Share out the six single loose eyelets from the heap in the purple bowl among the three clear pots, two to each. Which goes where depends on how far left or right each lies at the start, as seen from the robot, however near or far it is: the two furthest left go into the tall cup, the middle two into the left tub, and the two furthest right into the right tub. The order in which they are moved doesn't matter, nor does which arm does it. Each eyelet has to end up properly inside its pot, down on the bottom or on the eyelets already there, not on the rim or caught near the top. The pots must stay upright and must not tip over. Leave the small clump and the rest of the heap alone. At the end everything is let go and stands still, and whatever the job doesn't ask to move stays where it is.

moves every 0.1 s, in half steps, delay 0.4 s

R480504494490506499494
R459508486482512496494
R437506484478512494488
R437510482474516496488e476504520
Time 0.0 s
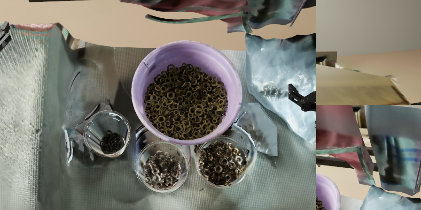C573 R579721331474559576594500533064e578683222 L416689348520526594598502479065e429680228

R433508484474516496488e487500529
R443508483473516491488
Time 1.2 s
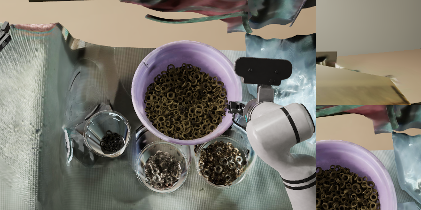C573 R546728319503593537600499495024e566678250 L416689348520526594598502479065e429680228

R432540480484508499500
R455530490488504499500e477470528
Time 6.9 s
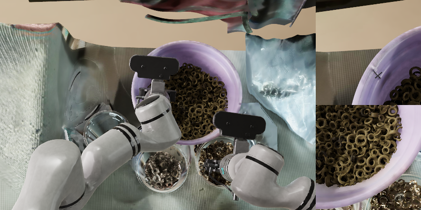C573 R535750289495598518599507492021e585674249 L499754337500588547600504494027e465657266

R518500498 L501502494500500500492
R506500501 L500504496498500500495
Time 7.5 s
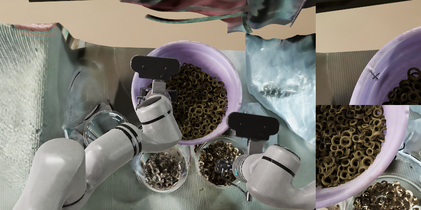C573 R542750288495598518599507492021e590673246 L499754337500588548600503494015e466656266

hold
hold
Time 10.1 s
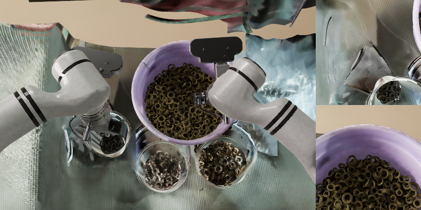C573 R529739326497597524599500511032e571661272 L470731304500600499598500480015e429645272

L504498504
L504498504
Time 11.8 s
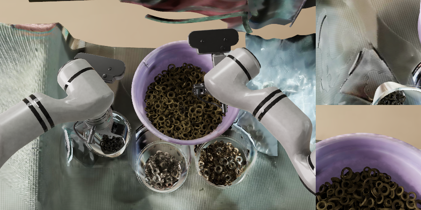C573 R529748335498597524599499512032e563659274 L470741305500600500598500480015e431649271

R494508499500500502494 L498506498500500500508
R496504500500500502488
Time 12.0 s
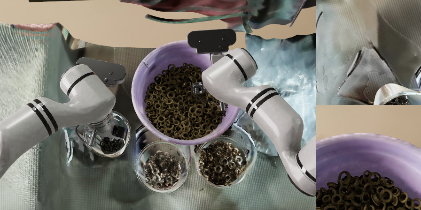C573 R529752336498597524599499511032e559658275 L470746305500600500598500480015e432651270

R496502498500502502488
R496502496500502500488
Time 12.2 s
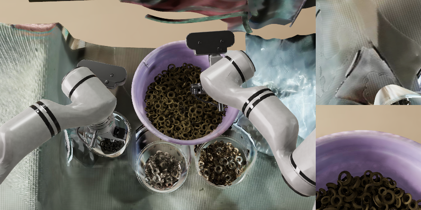C573 R529754337498597524599499511031e557658275 L471748305500600500598500480017e433652270

R498502496500500500490
R500502496500500500491
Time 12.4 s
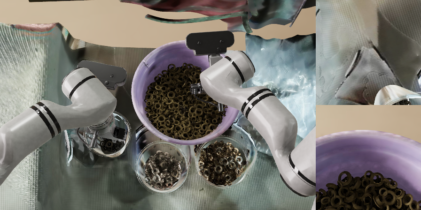C573 R528755337498597524599499512026e557658275 L471748304500600500598500480024e433653270

R500502498498500500494
R502502498498500500495
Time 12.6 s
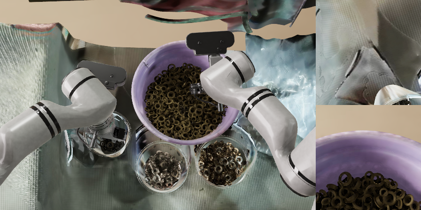C573 R528755337497597525599500511017e557658275 L470749304500600500598500480023e433653270

R498500500500500500504
hold
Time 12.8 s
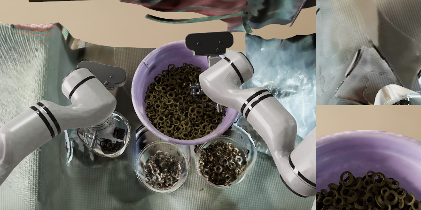C573 R528755337497597525599500511015e557658274 L470749304500600500598500480023e433653270

hold
hold
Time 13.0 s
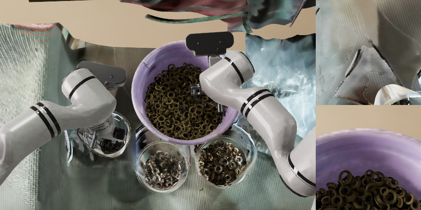C573 R528755337498597524599500511015e556658275 L470749304500600500598500480023e433653269

R498480498500502502500 L500476500
R498460498502502504500 L500452500
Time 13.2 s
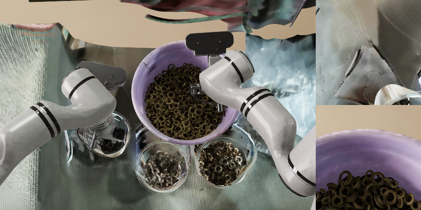C573 R528755337498597524599500511015e556658275 L470749304500600500598500480023e433653270

R508428501504504504500 L506420503
R514406497502506504500 L512400503
R519406468503506508500 L547420514510506499500
R524416434505510512500 L578448521520510496500
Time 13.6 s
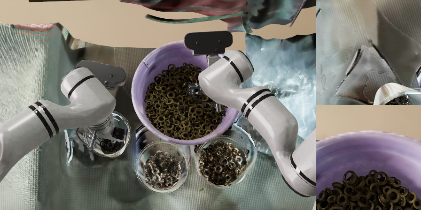C573 R526752336496597524599501511015e559658275 L470746304500600500598500480023e432651270

R539460401505510512500 L607480520525516492510
R540490389505510511500 L614504522529516493510
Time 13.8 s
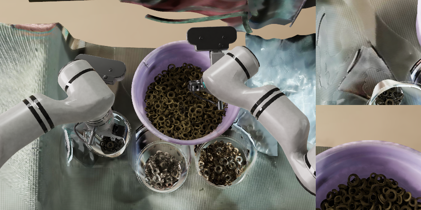C573 R526744336495597525600503509015e564658274 L471737304500600500598499480023e431648272

R539508377503510510500 L605530516521512494507e567536494
R535506383505510512500 L593548511512510495500e569540488
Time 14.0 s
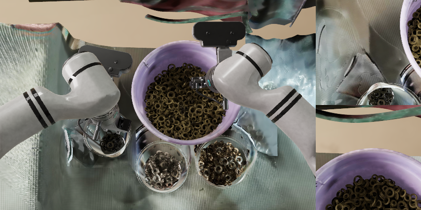C573 R527733331491596527599508507015e572659273 L477729306501600505598500479023e432644273

R531534400503510510500 L562552504506504497500
R525562424503508508500 L544542500504504498500
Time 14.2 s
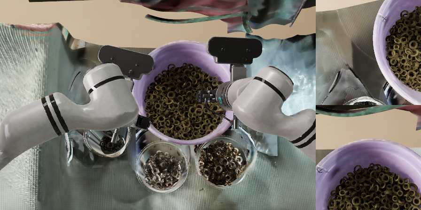C573 R530729321487594530599512504015e581664266 L488728309504599515597500474029e437645274

R516562459501506506500e512522413 L518522502
R507552487e499514450 L510506497
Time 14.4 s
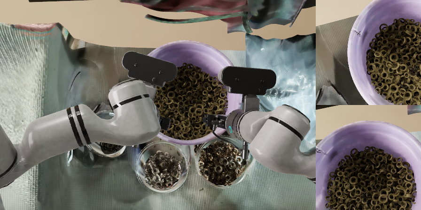C573 R532730308483593533599517501015e588669255 L498732311507597522595500470033e443648274

R502528498
R500508496
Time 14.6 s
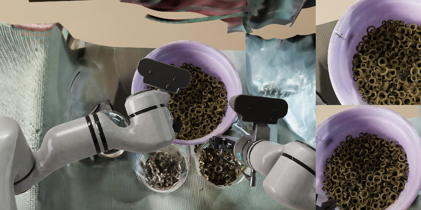C573 R535732301482592534598520500015e592672247 L503736311508597523595499469033e448651273

hold
hold
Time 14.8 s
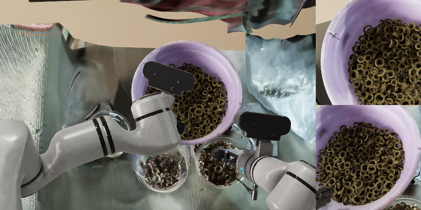C573 R536740296480591535598522498015e594675236 L505739311508597524595500468033e450652272

hold
R500512500 L503512510
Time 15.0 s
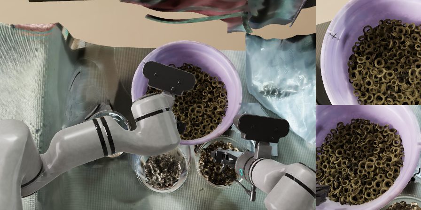C573 R536742295480592535597522497015e594675235 L505739311508597524595500468033e450652272

R500526500 L508524523
R502532498 L514538527
R502532500 L517548530
R502526500 L516550520
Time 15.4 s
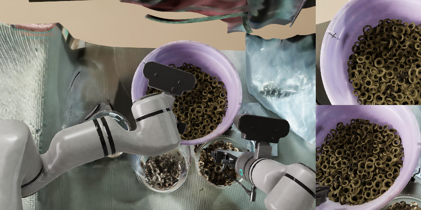C573 R536743295480591535597522497015e594675234 L505739312508597524595500468033e451652272

R502520498 L515546509
R500510500500500500514 L512534501
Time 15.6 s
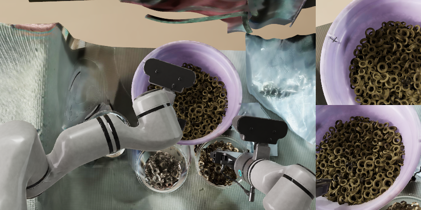C573 R536746295480591535597522497015e593676234 L505743315507597525595501468033e453653271

R502504500500500500507 L508524499
L506514499500500498494
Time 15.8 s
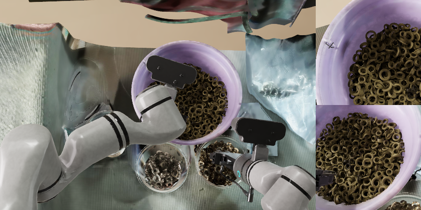C573 R536748295480591535597522497015e593676233 L506747318507597525595501468033e457653270

L504508496500500498494e504492504
Re507494509 L504506496500500498488e501492506
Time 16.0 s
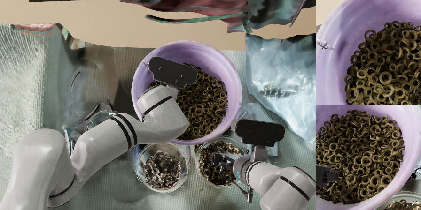C573 R536750295480591535597522497017e593676232 L507752320507597525595501468033e462654269

Re507494509 L502502496498500498488
L500502496498500500488
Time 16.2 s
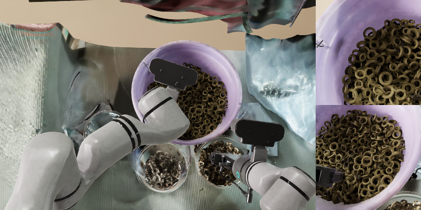C573 R536750295480591535597523498023e593676232 L507754320508597525595501468032e464655268

L500502496498498500489
L500502496498498500491
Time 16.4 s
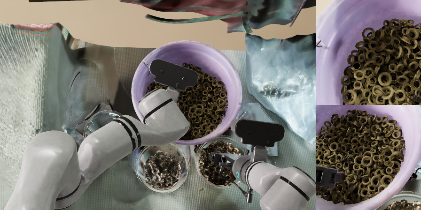C573 R536750295480591535597523497022e593676232 L507755320508596525595501468028e464654268

L500502496498500500492
L500502496498500500495
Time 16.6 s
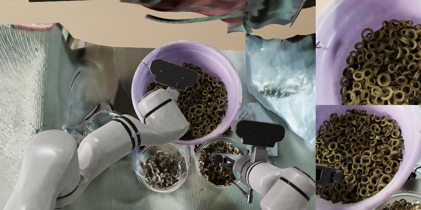C573 R536751295480591535597522497022e594676233 L508755320508596525595500467019e464654268

L500502496498498500495
L500502496500500500504
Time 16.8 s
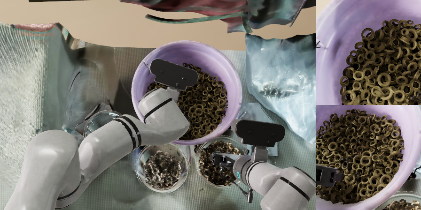C573 R536751295480591535597522497022e594676233 L508755320508596525595500468015e464654268

L500500496
L500500496
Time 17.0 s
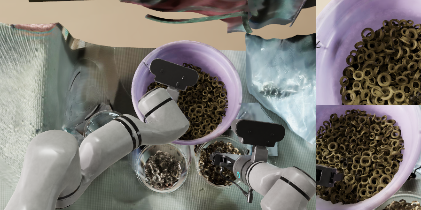C573 R537751295480591535597522497022e594676233 L508755320508596525595500468015e464654268

L498502496
L498502496
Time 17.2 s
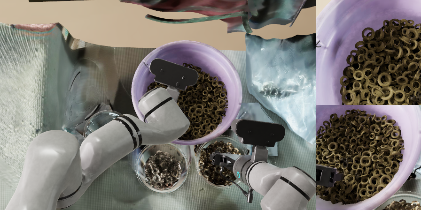C573 R537751295480591535597522497022e594676233 L508755320508596525595500468015e464654268

hold
hold
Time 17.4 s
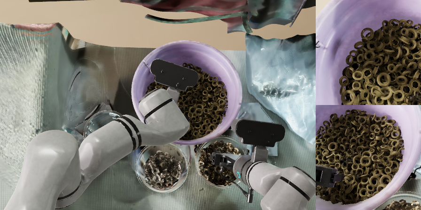C573 R537751295480591535597522497022e594676233 L508755320508596525595500468015e464654268

L498482498496498500500
L498464498
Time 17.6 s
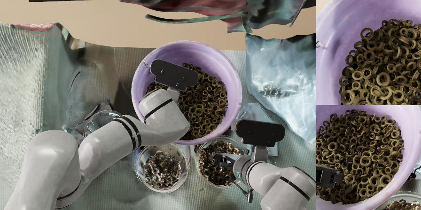C573 R537751295480591535597522497022e594676233 L508755320508596525595500467015e464654268

L498430504496496502500
L498408504496496504500
R500474500 L484394503496498502500
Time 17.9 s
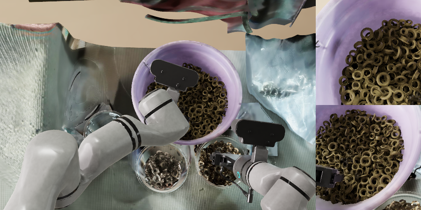C573 R537751295480591535597522497022e594676233 L508754319508597525595500468015e463653269

R500448500 L468392493494498501500
R493416515 L427424483488492505500
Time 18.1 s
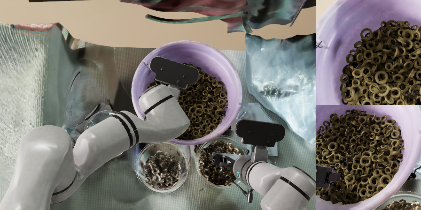C573 R537751295480591535597522497022e594676233 L508752319509597523595499468015e462652270

R490398523 L402456471483490507500
R468426561505488490500 L385484461483488507500
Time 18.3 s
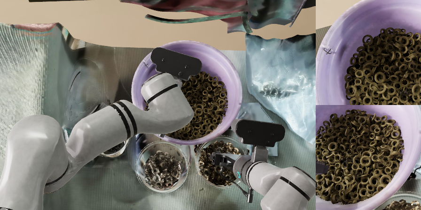C573 R537750295480592535597522497022e594675233 L508740318507598521595500469015e459646274

R456466590508480481500 L387494460486490503500
R440486607510478479510 L391506462484492505500
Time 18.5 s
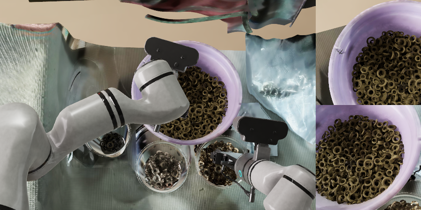C573 R536745295480591535597523497022e594675234 L505731317507598519595499470015e455642276

R436496611510476481510 L399512465484490505500
R441518599507480485507 L438524476490494501500
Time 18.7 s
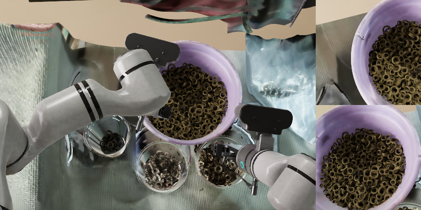C573 R535734299481592535598521498022e593673244 L493726313503599512596500474015e445640277

R450538586507486489500 L467534487496496502500
R465544555505492492500 L490522495
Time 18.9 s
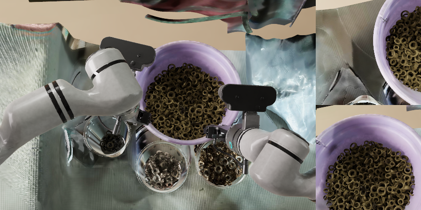C573 R531732309486592536599513506024e586670255 L482726309502600506597500476015e436640276

R473538534502494496500 L498506498
R485522513
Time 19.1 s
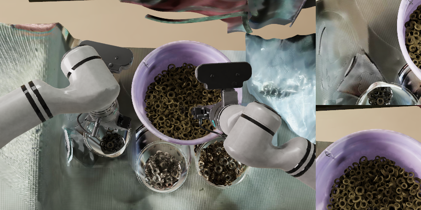C573 R525733321490592538599505514031e578667264 L473728305500600501598500479015e430641274

R492504501
hold
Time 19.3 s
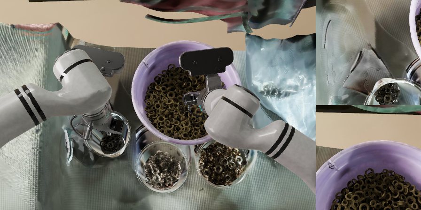C573 R521737329492591540598501518032e572665268 L470731304500600500598500480015e429642273

hold
hold
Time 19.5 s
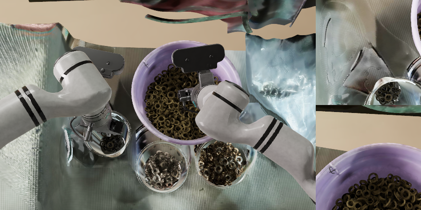C573 R520740332492591540598500519032e569665269 L470731304500600500598500480015e429643273

R495508516 L500516502
R491516531 L500532502
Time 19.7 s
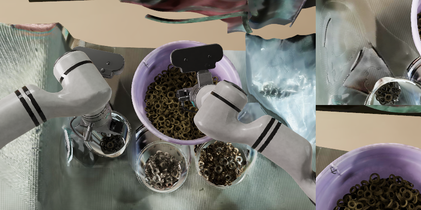C573 R519741332492591540598500520032e568665269 L470731304500600500598500480015e429643273

R488526547 L500548496
R485532555 L502556496
R486538541 L502556496
R486542527 L502550496
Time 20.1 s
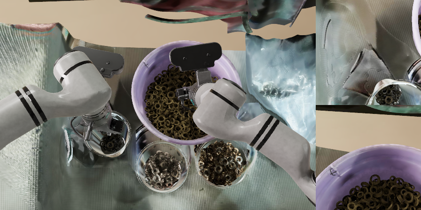C573 R519742334492591540598499520032e567664270 L470733305500600501598500480015e429644273

R489536511 L502536496
R489524505 L502526496
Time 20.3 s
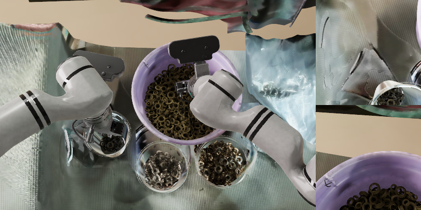C573 R518746340493591540598499520032e562662271 L470738305500600501598500480015e430646272

R494514501500500502494 L502514498498502500514
R496506498500502502494 L500506498498502500508
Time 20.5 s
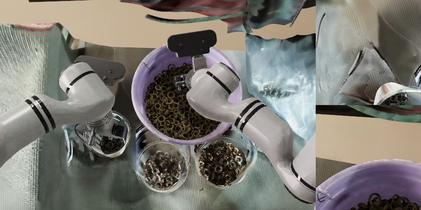C573 R517750344493591540598499520032e557661273 L470744305500600501598500480015e432649271

R496504498500502502488
R498504498500500500488e501494506
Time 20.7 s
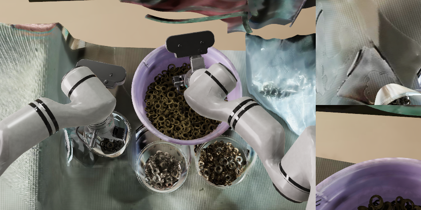C573 R517753345493591540598499520032e554660273 L470747304500600500598500480015e432650271

R500504496498500500488e501492506
R500502498498500502490
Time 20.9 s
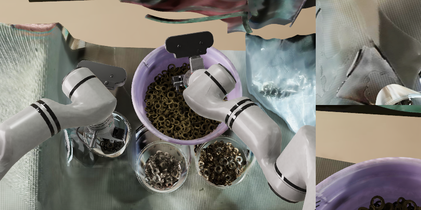C573 R516754345492591540598500520029e552659273 L470749304500600500598500480021e433651271

R502500500500500500491
R502500500500502500494
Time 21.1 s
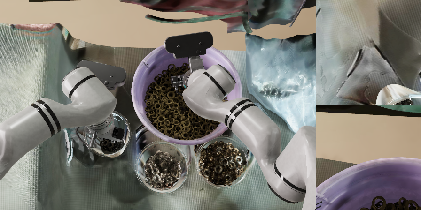C573 R516754345492591541598500520021e552659273 L470749304500600500598500480024e433651271

R502502498500502500495
R504502498500500500504
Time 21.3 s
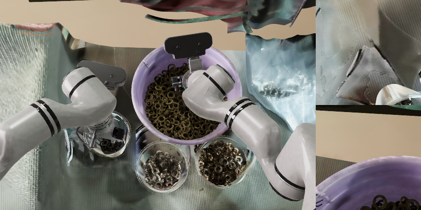C573 R516755345492591540598500520015e552659273 L470749304500600500598500480023e433651271

hold
R504502500
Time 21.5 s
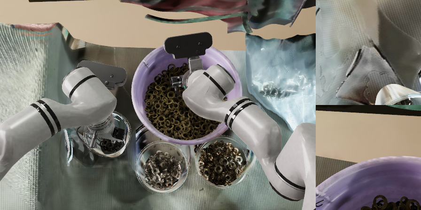C573 R516755345492591540598500520015e552659273 L470749304500600500598500480023e433651271

hold
hold
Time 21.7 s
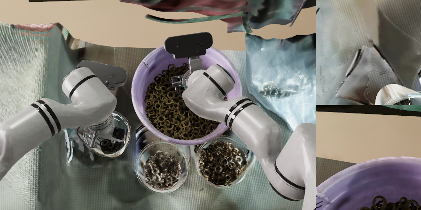C573 R516755345492591540598500520015e552659273 L470749304500600500598500480023e433651271

hold
hold
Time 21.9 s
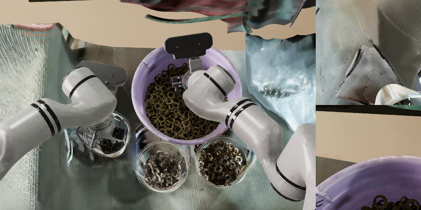C573 R516755345491591540598500520015e552659273 L470749304500600500598500480023e433651271

R499482492498502500500 L500474500
R497464484496502500500 L500448500
